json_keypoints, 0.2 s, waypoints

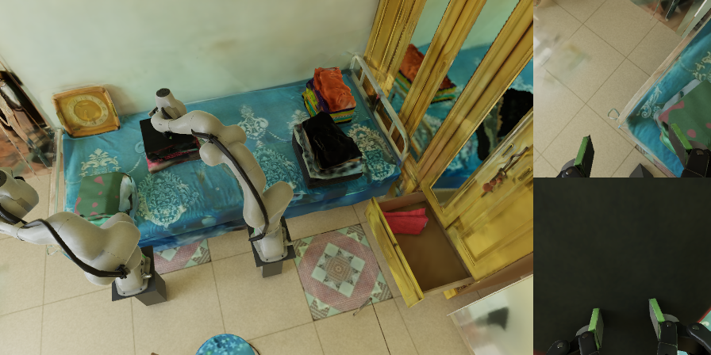R 663 46 587, 6 6 -100, 75 -66 0, 57. L 210 691 892, 32 38 -87, 77 -64 0, 88. Camera -715 -168 2207, 51 -12 -85, -23 -97 0
{"right": {"points": [656.1, 38.2, 706.5, 633.8, 71.2, 587.0, 691.7, 20.7, 586.9]}, "left": {"points": [171.9, 645.2, 996.2, 251.3, 656.1, 892.0, 168.9, 725.3, 892.0]}}

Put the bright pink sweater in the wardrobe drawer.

{"right": {"points": [657.0, 37.2, 702.7, 650.5, 56.8, 583.1, 677.6, 32.7, 583.2]}, "left": {"points": [171.9, 645.3, 996.3, 251.3, 656.1, 892.0, 169.0, 725.4, 892.0]}}
